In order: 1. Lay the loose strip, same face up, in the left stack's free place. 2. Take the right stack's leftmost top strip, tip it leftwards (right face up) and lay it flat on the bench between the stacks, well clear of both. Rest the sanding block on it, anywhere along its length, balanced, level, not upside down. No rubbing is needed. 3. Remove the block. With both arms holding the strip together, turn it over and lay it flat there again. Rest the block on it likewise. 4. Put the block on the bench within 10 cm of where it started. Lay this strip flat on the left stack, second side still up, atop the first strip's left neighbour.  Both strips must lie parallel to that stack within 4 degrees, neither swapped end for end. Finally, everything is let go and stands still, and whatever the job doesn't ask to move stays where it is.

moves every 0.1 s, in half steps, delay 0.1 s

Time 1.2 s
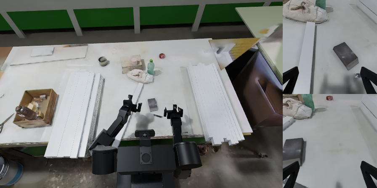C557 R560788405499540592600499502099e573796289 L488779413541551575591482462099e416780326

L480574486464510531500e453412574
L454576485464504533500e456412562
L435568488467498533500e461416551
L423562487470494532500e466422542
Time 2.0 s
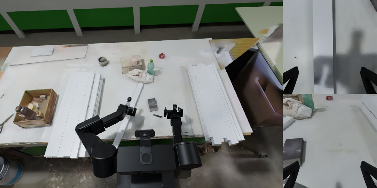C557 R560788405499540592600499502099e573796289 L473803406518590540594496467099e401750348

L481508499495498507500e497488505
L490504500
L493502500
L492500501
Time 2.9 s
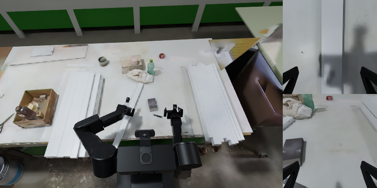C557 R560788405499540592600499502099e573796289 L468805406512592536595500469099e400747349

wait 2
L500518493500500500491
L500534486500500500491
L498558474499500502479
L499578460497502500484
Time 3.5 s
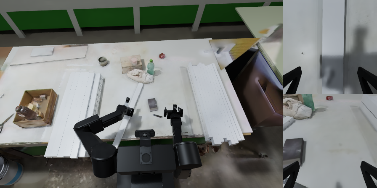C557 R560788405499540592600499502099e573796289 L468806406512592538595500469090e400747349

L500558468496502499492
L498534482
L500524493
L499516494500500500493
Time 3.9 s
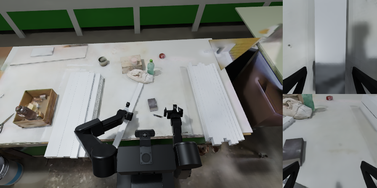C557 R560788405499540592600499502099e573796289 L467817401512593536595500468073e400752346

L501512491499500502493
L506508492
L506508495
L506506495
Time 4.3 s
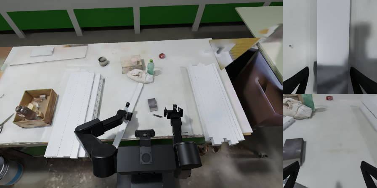C557 R560788405499540592600499502099e573796289 L467818401512592536595500469066e400752346

L506506495
L505506493500500500493
L505504496500500500493
L507500497
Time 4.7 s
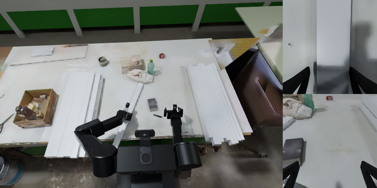C557 R560788405499540592600499502099e573796289 L466819401511593536595501469063e400753345

L506500499
L506500499
L506500499
L504500498498502499460
L503500500498502499460
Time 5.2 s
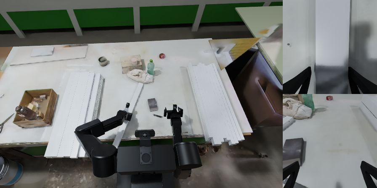C557 R560788405499540592600499502099e573796289 L467819401511593536595501468052e400753345

L497500500500498500460
L497500500500498500460
L500500500500500500460
hold
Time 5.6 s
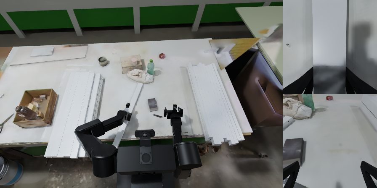C557 R560788405499540592600499502099e573796289 L467819401511593536595501469046e400753345

hold
R515498486 L496480499
R527496472 L494460498
R547492455 L486434500501500498490
R558488446 L475414507504498498490
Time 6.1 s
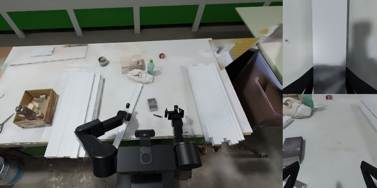C557 R563788402498540591600500502099e575795285 L467817398511594533595500469046e399752345

R556484449 L470406518508496499490
R556484449 L467406526512494496490
R554482448 L460408526511492495490
R559484444 L448410525510492497490
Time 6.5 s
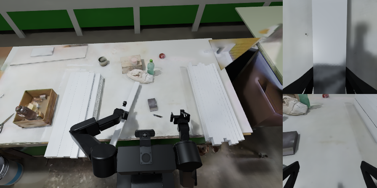C557 R573787392498541591600500502099e582792274 L461807397509594532596501472046e394746344

R556484444 L439416528510490497490
R555482446 L436422528510488497490
R558482446 L434426527511486498490
R536486467 L458442524511492498490
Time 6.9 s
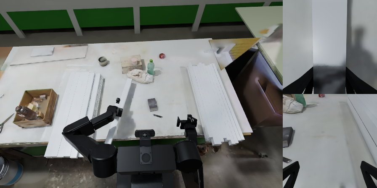C557 R582786383499541591600500501099e589787264 L450798399507594532598500478046e387739340

R534488465 L459442523508492499490
R539482459 L449438523507490497490
R559486441 L426428529511488498490
R538492463 L443438528513490499490
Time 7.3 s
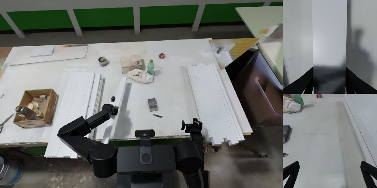C557 R590784375498540592600501502099e593781255 L442794399506595532599500484046e383735337

R533488467 L446448528510490500490
R539482462 L442454527508492499490
R559488444 L418448530509486501490
R537494465 L428452530510484503490
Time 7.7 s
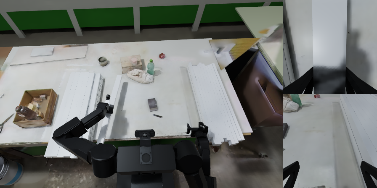C557 R599782366498539592600500502099e597772245 L431788401505594533599499488046e378731331

R539498469495502497500 L432460530510488500490
R547492462496500499500 L436468528508494499490
R566496448492502497500 L413470529509488501490
R549506466492502497500 L424472525508486503490
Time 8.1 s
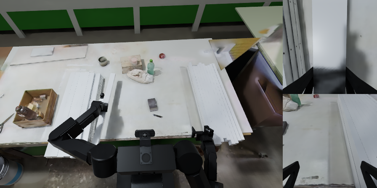C557 R606780359498540591600500503099e600764238 L421787403503594534600499492046e375727327

R547510475484502498500 L428478522506488502490
R551508473477500501500 L432482523506494499490
R561508469476500495500 L422480523507490500490
R558514477471502496500 L417480520508486503490
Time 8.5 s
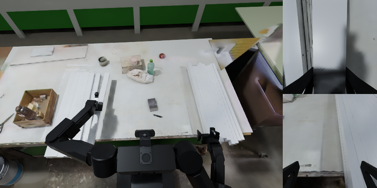C557 R614780353497550587600500503099e606755235 L410787406502594534600500495046e373725324

R552518485465502497500 L431478518507490500490
R552512493466498496500 L462478515506494499490
R553512491464500499500 L476474513507494500490
R554514489464502499500 L486472512507496500490
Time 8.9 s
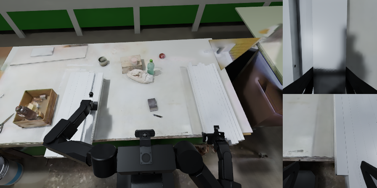C557 R622784350497569572600500504099e616746238 L401788407500594534600500499046e372724322

R547510492470500498500 L486472512507498500490
R536508494478500497500 L488472514507498500490
R532508493482502497500 L486472512507496500490
R527508492483502500500 L489476509506498499490
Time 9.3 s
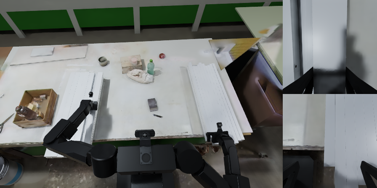C557 R629785349498582557600499505099e625739243 L401788407500594535600500500046e372724321

R528508495486502500500 L490482507
R527506497486502500500 L497486508
R521504495487502501500 L501492506
R520504497488500499500 L500496503
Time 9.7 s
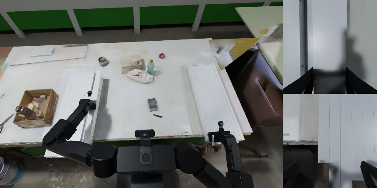C557 R632787348498587549600500505099e628736247 L399785408499593537600501501046e371723321

R521506495488500499500
R518504495491502499500
R512504496
R505504496
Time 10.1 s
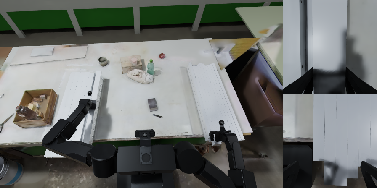C557 R635787348498590544600499505099e630734249 L399785408499593537600500501046e371723321

R505502496
R505502496
R505504496
R506502499
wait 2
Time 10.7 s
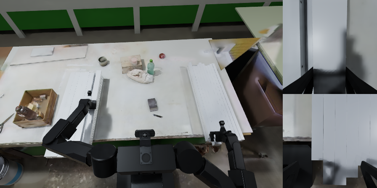C557 R635787347499590543600500504099e630733249 L399785408499593537600500501046e371723321

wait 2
R493504495502500494492 L492510501
R486510492504498488492 L481522499
R467518484506496477477 L471536496
R442528474507496473482 L465550490
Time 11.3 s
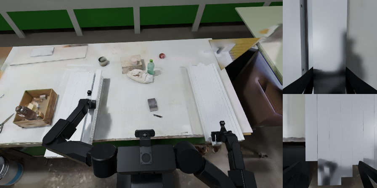C557 R638788347507589544600491502086e629734248 L398786410501592539600500499046e371723321

R425530471508494474472 L472548488494496501490
R423526477510492473481 L482540487494496501490
R433526484511494478479 L495534489
R440526492509494487489 L500534490
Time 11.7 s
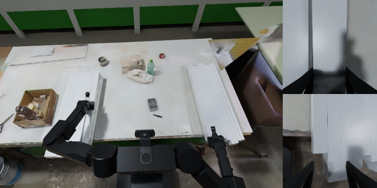C557 R632794342527584547595468502051e623740242 L394790409499592539600500501046e371724320

R465522505506496495495 L503530490
R478518517507496500500 L503524490
R493514517 L507522490496502502514
R496520509 L506520492496502502509
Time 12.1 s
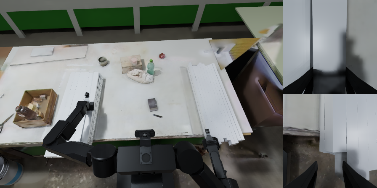C557 R625799341531580551592462504040e619745240 L393792409499592539600500502046e371724320

R500516503 L509520491495502507509
R498508503 L508518489495502514500
R496504502 L510510490494502525500
R495502504 L510504490496502534500
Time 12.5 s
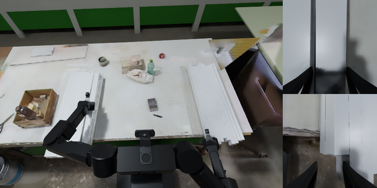C557 R625801341530580551593462504040e619746241 L392792410495592540600505502053e371725321

R495502504 L513504492496504529500
R495502504 L514508490494504523500
R496502502 L510514490494504513500
L504518491495506504500
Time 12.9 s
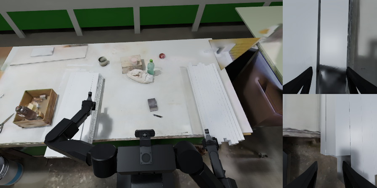C557 R625801342531580552593462503040e618747241 L391789410474589539596527504054e373724324

L495520489496504502500
L494520488
L495520487493500503500
L493520485493500503500
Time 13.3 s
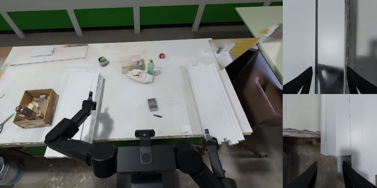C557 R625801342531580552593462503040e618747240 L392789410475588540596527501054e373724324

L493518485
L493518485495500504500
L493518485
L496518488
L497510493
L496506495
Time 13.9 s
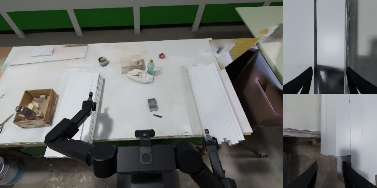C557 R625801342531580552593462503040e618747240 L391790409474589539596527501054e373724324

L497504498
L498504499
hold
hold
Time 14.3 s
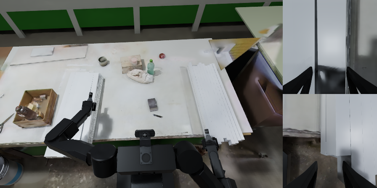C557 R625801342531580552593462503040e618747240 L391790409474589538596528501054e373724324

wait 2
R500500507 L510482497
R498500513 L515464496
R492500521 L528438495501502491500
R489500522 L537418497504502483500
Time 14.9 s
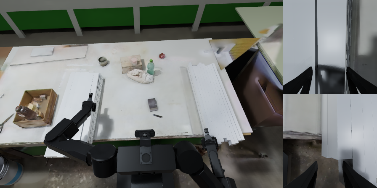C557 R624801343530580552593463503040e618749242 L392789407474590535596528501054e372723324

R489498519 L534424500507502483500
R484498523 L533434499510500475508
R479496527 L535446488505500465508
R473494535 L528442485507500463508
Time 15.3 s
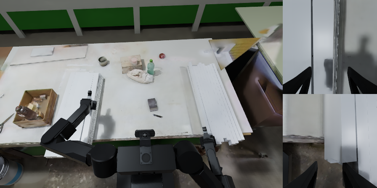C557 R623802346531580551593462502040e618752244 L397780405485593534599515502057e371719321

R471492534 L526448484507498463500
R481492523 L528454481505500465506
R488492514 L531452480505500465500
R500492497 L528450481505498465506
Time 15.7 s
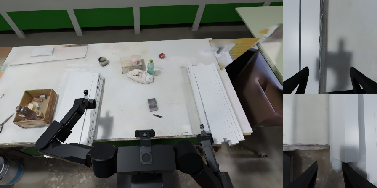C557 R619803351531581551593463503040e618756249 L403771400513592536599484504067e367716312

R504492488 L528450481505500465505
R521490488 L528452481505500465506
R538492488 L525452481504498463500
R540492496 L527452480503500465506
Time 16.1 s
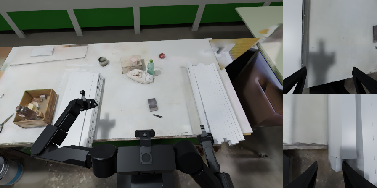C557 R620802350531580552593463503040e618755248 L408764397534586538592461506073e366713306

R540494496 L525452481504500466505
R524498497 L525454478505498465506
R513500495 L523456477504498466500
R508500496 L523458477503500468506
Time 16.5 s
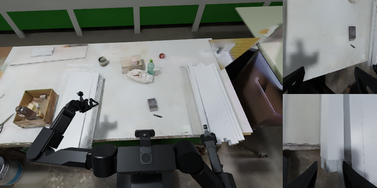C557 R624801350531579553593462502040e620753248 L414755392558571539575435507080e365710299

R506498495 L524458483504500471505
R506498495 L519470487502500480500
R507498497 L521472488504502481500
L526470491505502479500
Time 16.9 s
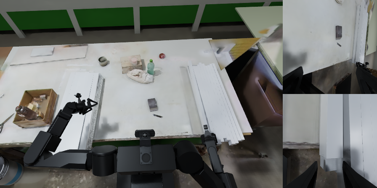C557 R625801350531580552593462503040e620752248 L415750389569560541563423509085e364711294

L532474493507502480500
L525474493506502485500
L520476492505504486500e507552493
L522476493505502486505e511556495
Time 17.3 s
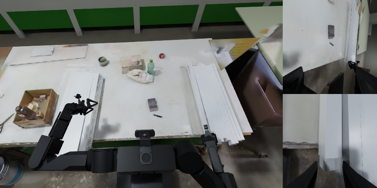C557 R625801350531580552593462503040e621752248 L418747387574552541554416508085e365720291

L521478495505502486505
L519480494505504489500
L512486496503502492500e508534499
L512488496503502495500e507532500
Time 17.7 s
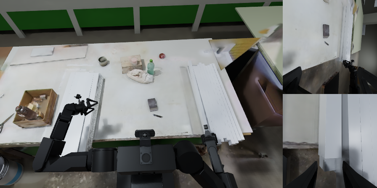C557 R625801350531580552593462503040e621752248 L419745386577548542549413509089e366727290

L514490500506502495500
L510492497
L510490497
L508492499
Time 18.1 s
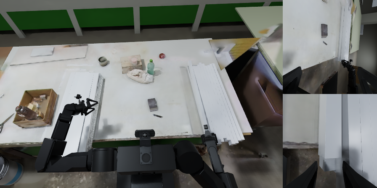C557 R625801350531580552593462503040e621752248 L420744386578546542547412508089e367730290

L506496499
hold
hold
hold
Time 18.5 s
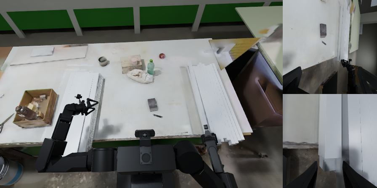C557 R625801350531580552593462503040e621752248 L421744386579545542547412506089e367730290

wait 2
R498500499
R497500498
R497500505
R496498509
R496498519
R496496527
R494498530
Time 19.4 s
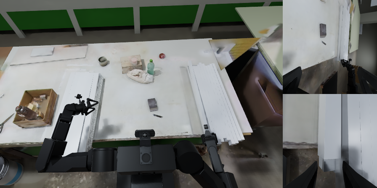C557 R626801350531580551592462503040e621752249 L421743386579545542547412506089e367730290

R493500527
R494502523
R494500523
R492500521
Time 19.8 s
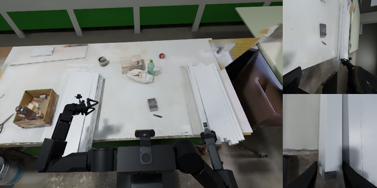C557 R625801354531580552593463503040e622754252 L421743386579545542547412506089e367730290

R494498523
R493498520
R495498514
R496498509
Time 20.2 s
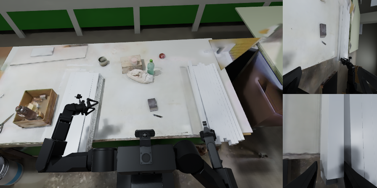C557 R624801356530580552593463503040e622755254 L421743386579545542547412506089e367730290

R497498508
R497498508
R497498508
R499498504
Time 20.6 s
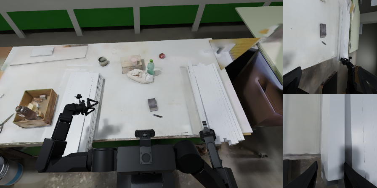C557 R624801357530580552593463503040e622755255 L421743386579545542547412506089e367730290

hold
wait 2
R499500522500500503500
R500500542
R501496564504500505500
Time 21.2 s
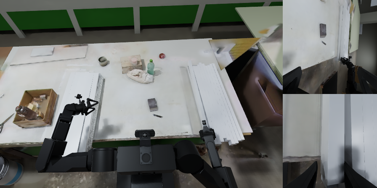C557 R624801360530580552593463503040e623757258 L421743386579545542547412506089e367730290

R499500570504498508500
R499504553503500507500
R501504554501500506500
R496506561500498507500
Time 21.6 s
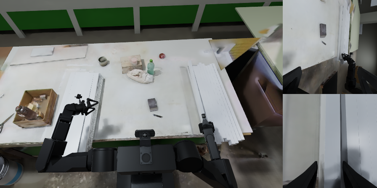C557 R624800371528579555594465502040e625760268 L421743386579545542547412506089e367730290

R499500560501500508500
R501502557503500507495
R499508560500500507495
R498506562500500507500
